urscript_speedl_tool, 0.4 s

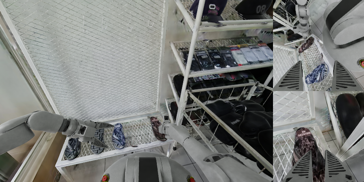R 204 774 663, 7 72 69, 100 -2 -9, 42. L -178 538 412, 59 74 33, -24 55 -80, 101. Base. Camera 814, -2 51 86, 100 4 0

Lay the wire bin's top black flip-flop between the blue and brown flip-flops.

speedl(in_tool([0.020, -0.010, -0.021, 0.01, 0.02, -0.03]), a=5) # right
rq_move(154) # right
speedl(in_tool([0.000, 0.000, 0.000, 0.00, 0.00, 0.00]), a=5) # left
rq_move(38) # left
set_base([0.000, 0.000, 0.000])
